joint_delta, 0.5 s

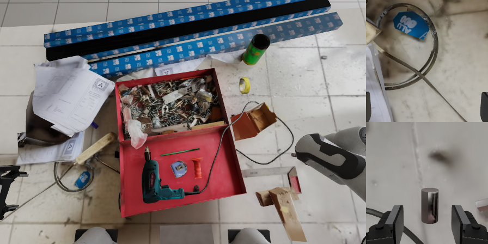R joints -21 12 -12 -146 3 157 17, 378 -572 63, -2 -1 -100, -99 13 2, 38. L joints -24 -74 44 -160 42 91 42, 234 463 294, 0 0 -100, -99 11 0, 83. Camera 279 -41 927, 27 0 -96, 0 -100 0

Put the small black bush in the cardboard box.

R493495507492525504477501 L500500500500500500500501
